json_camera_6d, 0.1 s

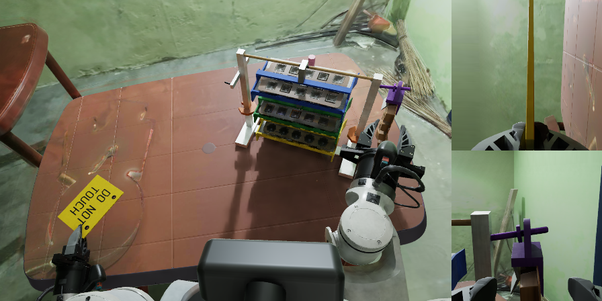R 331 -42 649, 43 -75 49, 89 29 -35, 45. L -382 208 821, -9 -82 56, 16 55 82, 4. Camera 851, -14 -55 -82
{"right": {"position": [0.331, -0.042, 0.649], "rotation": [-0.120, -0.590, -0.799, 0.893, 0.287, -0.346], "gripper": 0.045}, "left": {"position": [-0.382, 0.208, 0.821], "rotation": [0.984, -0.159, -0.080, 0.155, 0.546, 0.824], "gripper": 0.004}}

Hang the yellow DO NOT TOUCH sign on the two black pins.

{"right": {"position": [0.331, -0.042, 0.649], "rotation": [-0.120, -0.589, -0.799, 0.893, 0.287, -0.346], "gripper": 0.046}, "left": {"position": [-0.347, 0.143, 0.830], "rotation": [0.964, -0.192, -0.185, 0.264, 0.580, 0.771], "gripper": 0.000}}
